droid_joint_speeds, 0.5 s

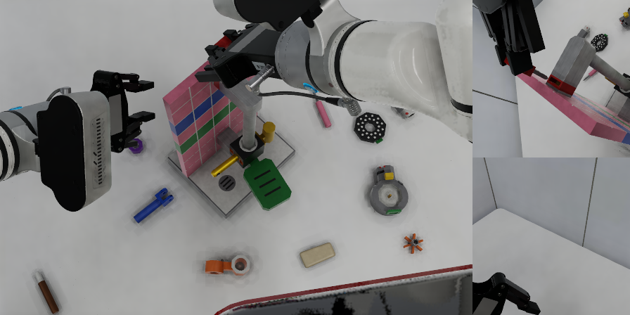R joints 77 74 -150 -112 40 57 -284, 417 15 320, 57 41 -71, 58 -81 1, 19. L joints -39 -64 145 99 -72 -15 64, 410 118 236, 48 -57 -67, -75 14 -65, 30. Camera 100 55 831, 35 -6 -93, -16 -99 0

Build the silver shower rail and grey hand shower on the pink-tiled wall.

[-0.02, 0.03, -0.02, 0.01, -0.04, -0.01, 0.01, 1.00, 0.00, 0.00, 0.00, 0.00, 0.00, 0.00, 0.00, 0.50]
